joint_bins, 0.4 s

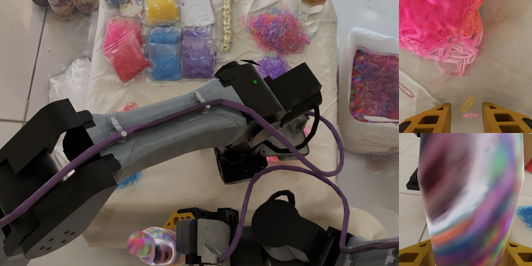R joints 66 100 18 61 -24 -13, 90 57 288, -2 95 -32, 100 5 7, 47. L joints -56 125 94 -59 0 20, 231 -27 240, -1 1 -100, -97 -26 1, 23. Camera 1 3 1080, 31 3 -95, 6 -100 -1

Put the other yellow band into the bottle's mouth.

128 128 128 128 128 128 10 128 131 126 130 129 129 54
